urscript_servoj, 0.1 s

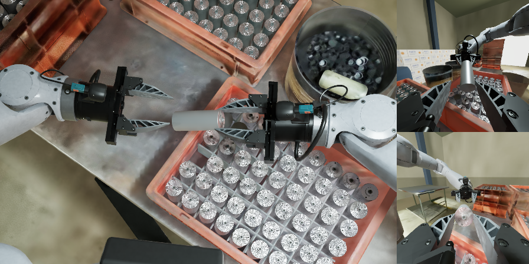R joints -2 -17 -26 -111 72 -19 46, 317 -46 269, 0 99 -16, 100 0 -1, 32. L joints 19 -19 13 -104 -73 -26 -50, 327 56 252, 2 -100 -5, -100 -2 -1, 47. Camera 69 -32 999, 29 3 -96, 11 -99 0
servoj([-0.0336, -0.3054, -0.4488, -1.9436, 1.2569, -0.3316, 0.8041]) # right
rq_move(151) # right
servoj([0.3322, -0.3342, 0.2219, -1.8213, -1.2660, -0.4612, -0.8750]) # left
rq_move(103) # left

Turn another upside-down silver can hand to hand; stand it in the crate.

servoj([0.0216, -0.2972, -0.4419, -2.0083, 1.2022, -0.1946, 0.7509]) # right
rq_move(191) # right
servoj([0.3495, -0.3133, 0.2306, -1.8189, -1.2671, -0.4928, -0.8706]) # left
rq_move(100) # left
